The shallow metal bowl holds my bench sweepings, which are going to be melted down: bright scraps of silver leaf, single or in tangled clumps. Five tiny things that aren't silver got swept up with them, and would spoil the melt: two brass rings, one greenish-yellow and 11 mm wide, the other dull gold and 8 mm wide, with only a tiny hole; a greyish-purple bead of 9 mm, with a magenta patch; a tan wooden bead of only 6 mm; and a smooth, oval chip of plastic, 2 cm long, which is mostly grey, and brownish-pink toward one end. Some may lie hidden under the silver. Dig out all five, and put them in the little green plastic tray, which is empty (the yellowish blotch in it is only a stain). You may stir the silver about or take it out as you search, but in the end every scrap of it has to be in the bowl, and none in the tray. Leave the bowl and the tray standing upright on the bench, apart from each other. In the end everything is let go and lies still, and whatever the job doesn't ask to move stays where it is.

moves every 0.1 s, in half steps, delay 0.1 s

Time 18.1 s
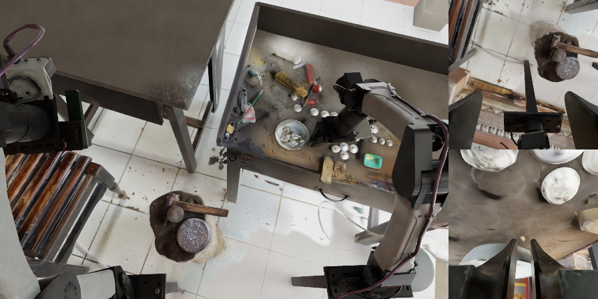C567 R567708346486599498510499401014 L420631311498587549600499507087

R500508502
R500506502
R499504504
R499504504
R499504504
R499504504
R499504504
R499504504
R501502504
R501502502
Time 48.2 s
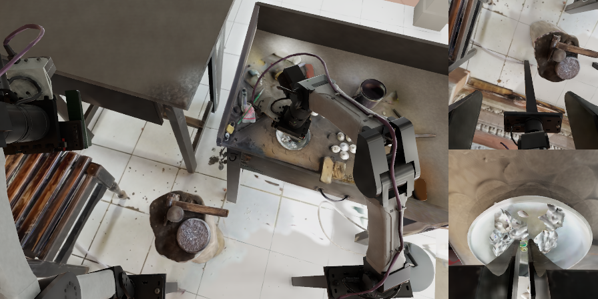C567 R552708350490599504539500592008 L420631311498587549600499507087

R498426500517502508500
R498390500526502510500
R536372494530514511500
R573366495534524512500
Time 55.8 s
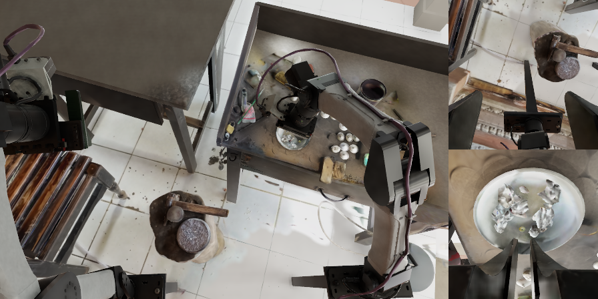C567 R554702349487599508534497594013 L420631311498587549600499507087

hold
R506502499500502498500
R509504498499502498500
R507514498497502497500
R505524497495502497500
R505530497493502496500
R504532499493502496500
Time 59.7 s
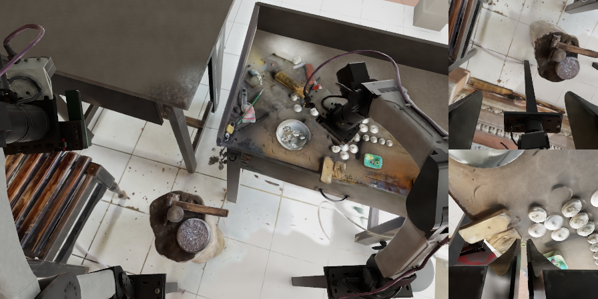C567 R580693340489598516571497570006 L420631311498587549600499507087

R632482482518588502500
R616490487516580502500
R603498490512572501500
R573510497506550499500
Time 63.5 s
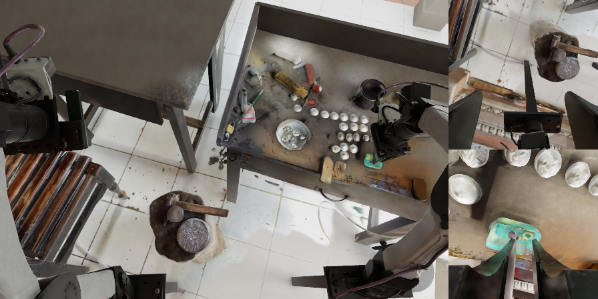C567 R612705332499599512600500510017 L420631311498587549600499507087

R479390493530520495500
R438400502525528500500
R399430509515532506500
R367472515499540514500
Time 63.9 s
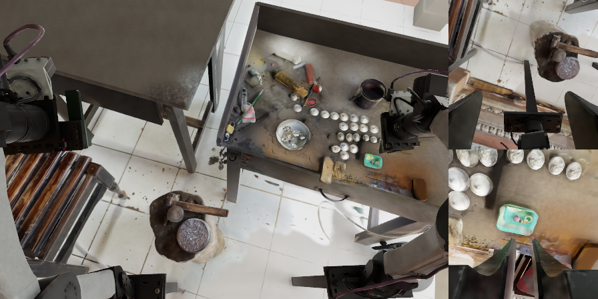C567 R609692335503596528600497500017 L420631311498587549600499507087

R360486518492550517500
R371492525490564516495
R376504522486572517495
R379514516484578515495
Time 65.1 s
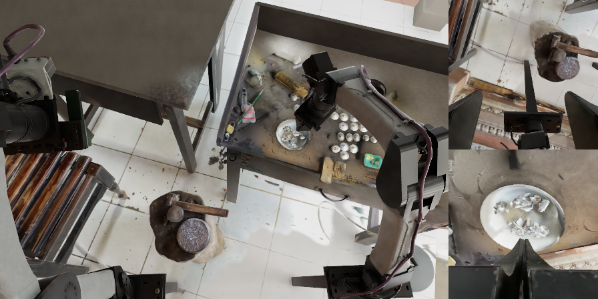C567 R554696353503598519568512427000 L420631311498587549600499507087

R495540478483512492500
R502524476487506493500
R501512478489502493500
R501504478491500494500
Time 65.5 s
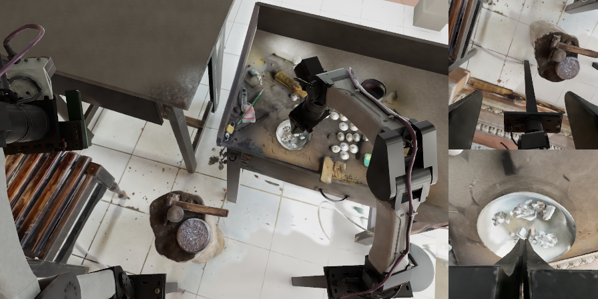C567 R552702354505599515562509422000 L420631311498587549600499507087

R501504478491498494500
R502506476491498494500
R502506476491498494500
R501506480491498494500
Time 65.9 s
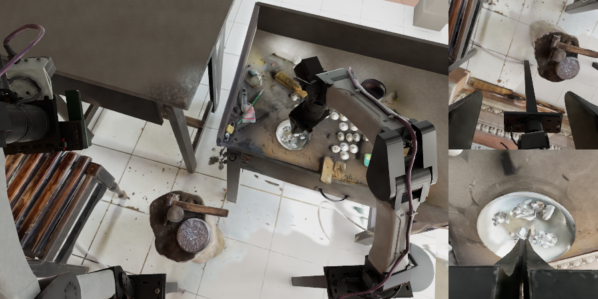C567 R552702353506599515562508422000 L420631311498587549600499507087

R500504484493498496500
R502504490
R503500497
hold
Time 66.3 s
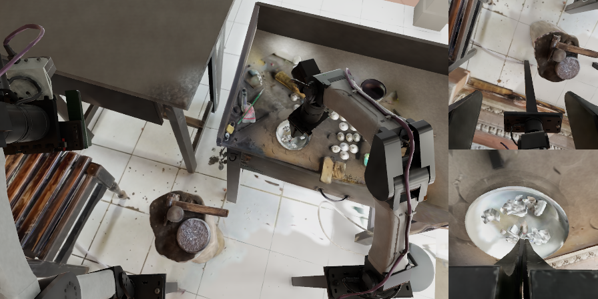C567 R552702351508599511563504422000 L420631311498587549600499507087

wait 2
R501506504
R501514504498500500500
R501522504
R499528504496500499500
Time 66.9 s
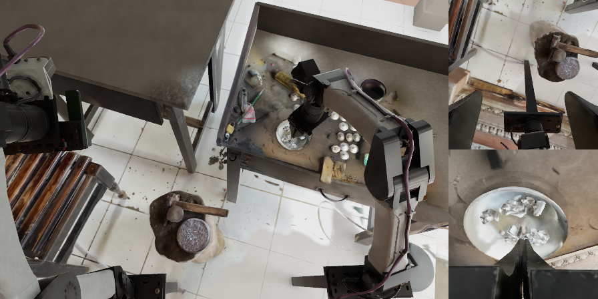C567 R552703351508599510563503422000 L420631311498587549600499507087

R499524504
R499518506498500500500
R498508508
R498502508
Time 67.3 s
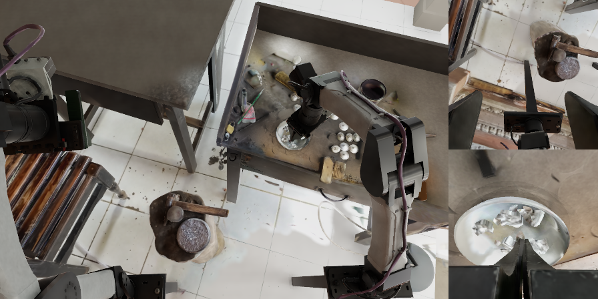C567 R552707350509599507563500422000 L420631311498587549600499507087

R499502504
hold
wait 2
R500502502500500500517
R500502502500500500517
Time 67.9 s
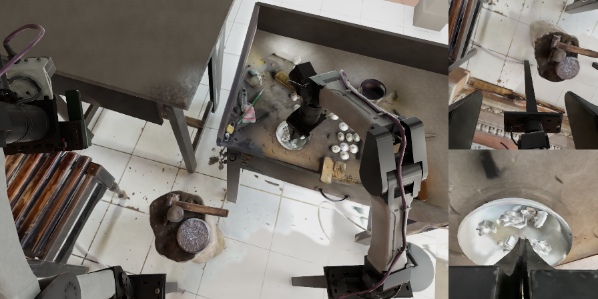C567 R552707351509599507563500422002 L420631311498587549600499507087

R500502502500500500513
hold
hold
hold
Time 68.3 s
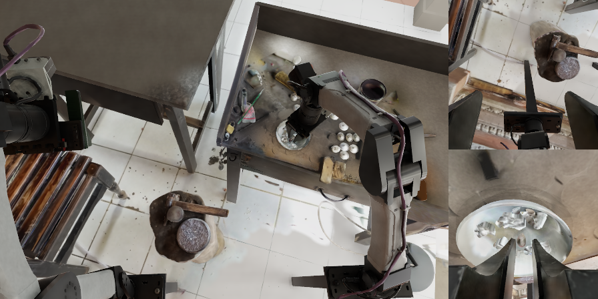C567 R552707351509599507563500422017 L420631311498587549600499507087

R500504502
R501510502
R500510500
R500508500
R500506502
R500506502
R500506502
R500506502
R500506500
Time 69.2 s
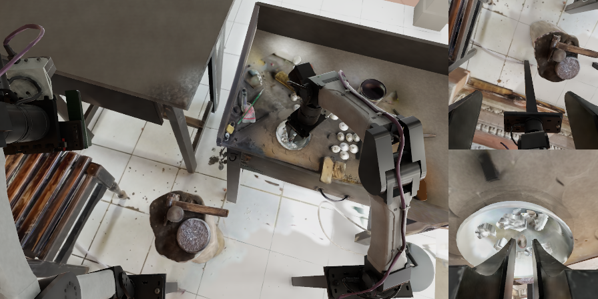C567 R552708351509599507563500422017 L420631311498587549600499507087

R500506498
R501506496
R501504496
hold
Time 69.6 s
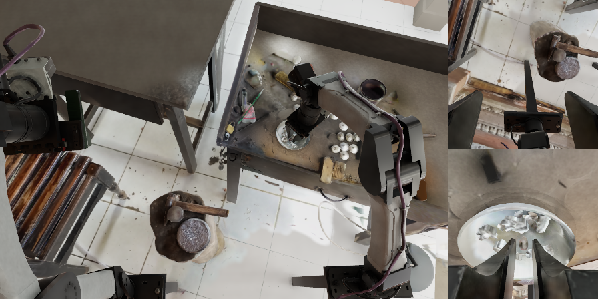C567 R552708351509599508563500422017 L420631311498587549600499507087

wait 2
R500500498498500500495
R500500498498500500495
R500500498498500500495
R500500500498500500495
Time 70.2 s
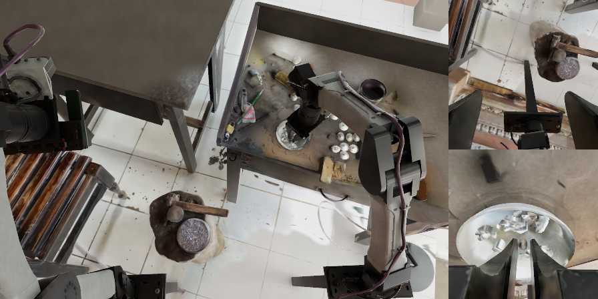C567 R552708351509599507563500422013 L420631311498587549600499507087

R500500500498500500495
R500500500498500500495
R500500500498500500495
R500500500500500500495
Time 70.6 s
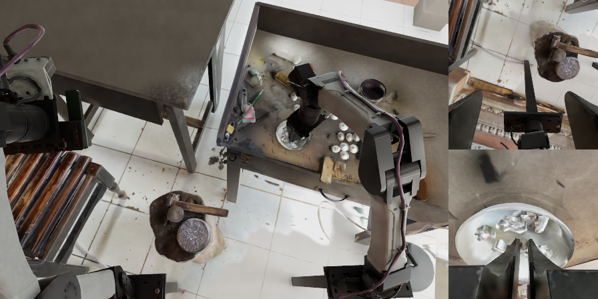C567 R552708351509599507563500422008 L420631311498587549600499507087

R500500502500500500495
R500480500504500501508
R500460500508500502500
R500422502519496507500
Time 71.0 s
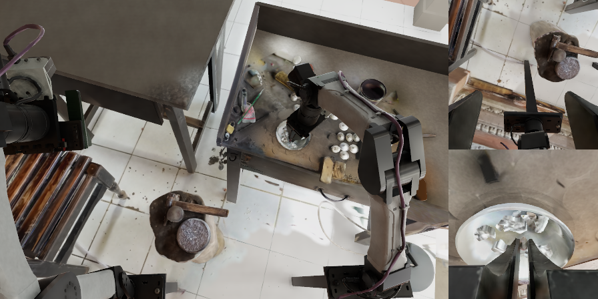C567 R552708351509599507563499422008 L420631311498587549600499507087

R499384504529492509500
R543370492531490507500
R583368487531488507500
R630406473524486502500
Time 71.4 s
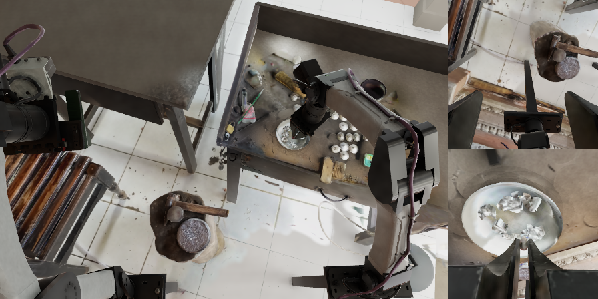C567 R555699349507599513565505424008 L420631311498587549600499507087

R653442471519486498500
R654468465515482497500
R646476465515478495500
R637478469517476496500
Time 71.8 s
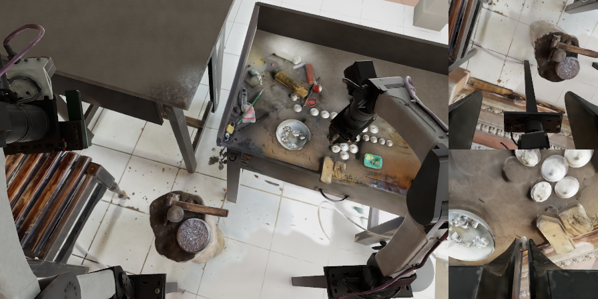C567 R581693341510598514565504424008 L420631311498587549600499507087

R632480472517476496500
R615490476515476495500
R599498481513478497500
R565510487508482500500
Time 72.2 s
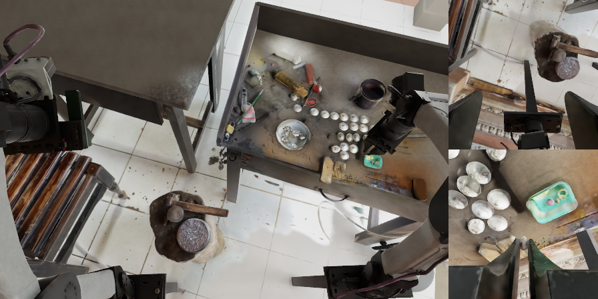C567 R604696334513598513569501427008 L420631311498587549600499507087

R543518494505486503500
R518520504505488505500
R502526507501492506500
R496518507502494507500
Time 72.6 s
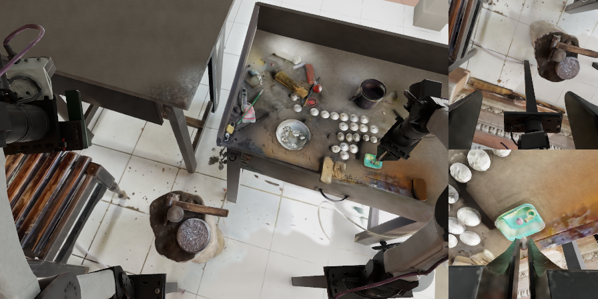C567 R612699331513599511572499430008 L420631311498587549600499507087

R496506507505496505500
R495494511509496504500
R497490512511496505500
R497490512511496505500
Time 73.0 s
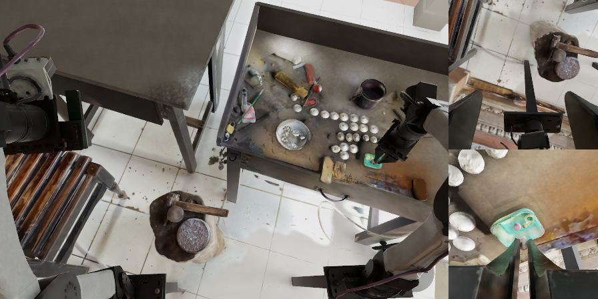C567 R611702331512599509572498431008 L420631311498587549600499507087

R495492511509496504500
R496492507510498502500
R499492504506500501500
R500490502
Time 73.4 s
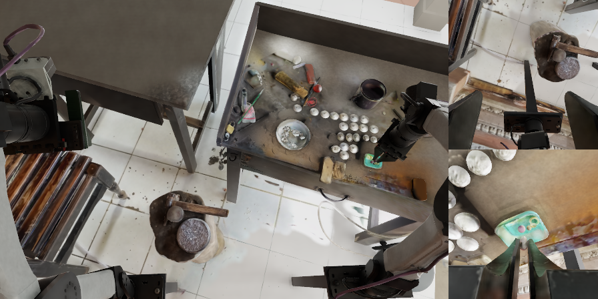C567 R611703332510599511573500432008 L420631311498587549600499507087

R503486505
R501486504
R501488504
R501492502
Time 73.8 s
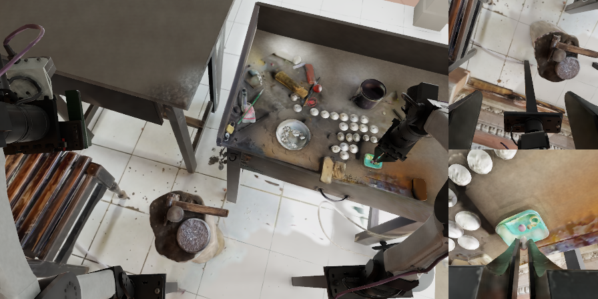C567 R611702332509599512573501432008 L420631311498587549600499507087

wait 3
R495504505500498500500
R488510507498496501500
R486520509496494501500
R485528511491494502500
R487532509491494502500
R488536507489496502500
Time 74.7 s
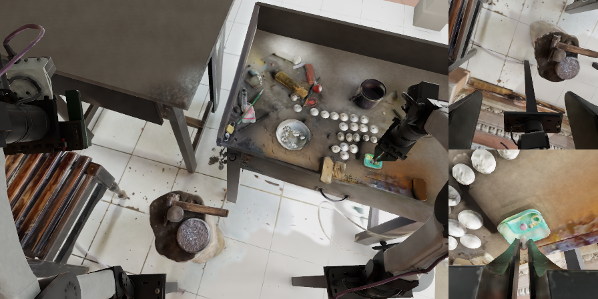C567 R611702333509599513574502432008 L420631311498587549600499507087

R491530504491496502514
R493524504493496502511
R492520506496496501506
R492518506
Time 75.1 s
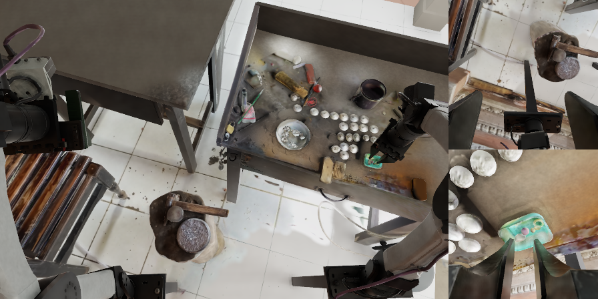C567 R610704332509599511574501433020 L420631311498587549600499507087

R492518506
R492518506496498501500
R495504505500498500500
R495484503504498499500
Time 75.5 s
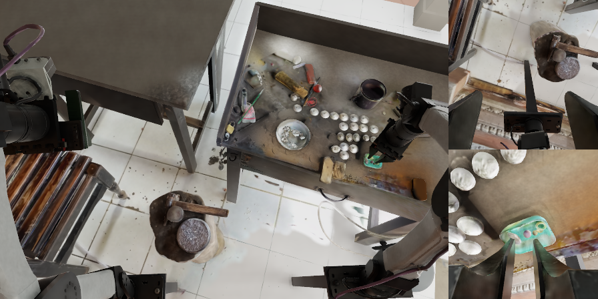C567 R610705333509599510575500433019 L420631311498587549600499507087

R500454502513500497500
R500430502522500495500
R508406502530502487500
R516400500532504479500
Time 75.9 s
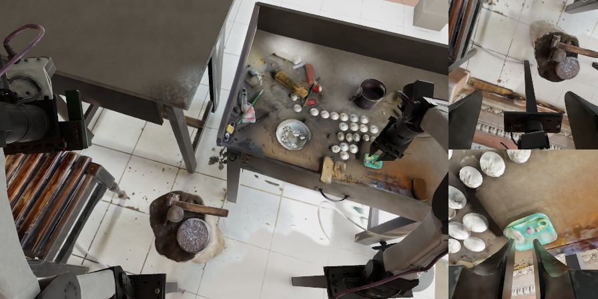C567 R610700334510598515575503434019 L420631311498587549600499507087

R513420487528506470532
R511440478523508464532
R500464467516506469520
R495474470512504474500
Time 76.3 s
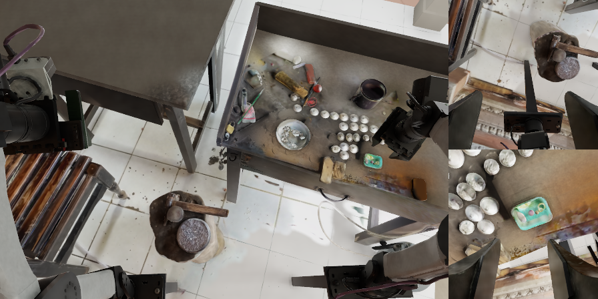C567 R609688333519594529577504436050 L420631311498587549600499507087

R501482480510506482500
R509488490508508485500
R515490495507510489500
R515490495506510491500
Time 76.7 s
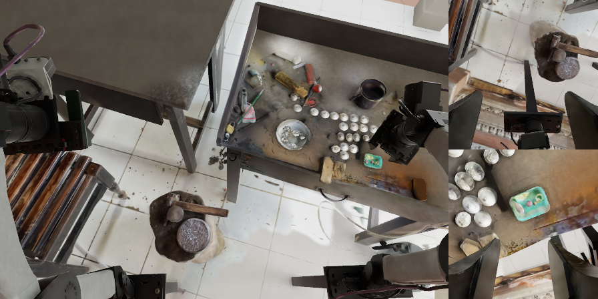C567 R607687330525592531578500437050 L420631311498587549600499507087

R512490495506508493500
R512490495506508493500
R509490496506506493500
R506492499505504495500
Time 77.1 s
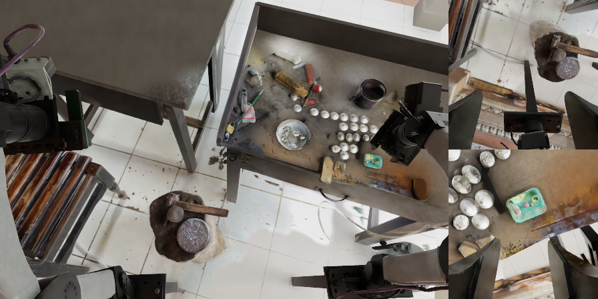C567 R608686330527591532576499436050 L420631311498587549600499507087

R504496501
hold
hold
hold
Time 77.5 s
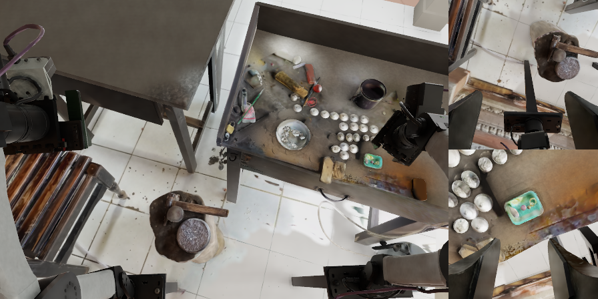C567 R609685330530590533575499434050 L420631311498587549600499507087

hold
hold
hold
hold
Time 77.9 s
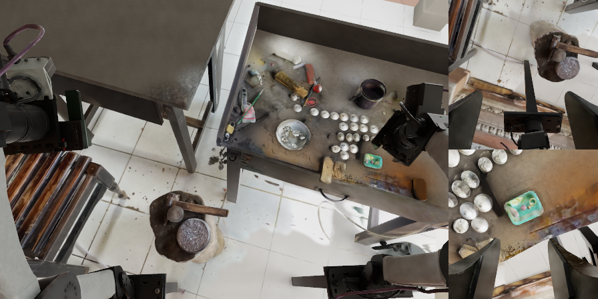C567 R609685330530590533575499434050 L420631311498587549600499507087

hold
hold
hold
hold
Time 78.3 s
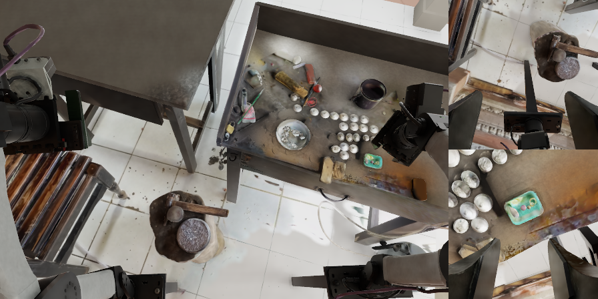C567 R609685330530590533575499434050 L420631311498587549600499507087

hold
hold
hold
hold
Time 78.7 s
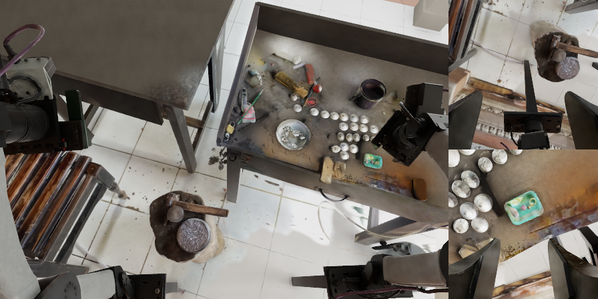C567 R609685330530590533575499434050 L420631311498587549600499507087

done
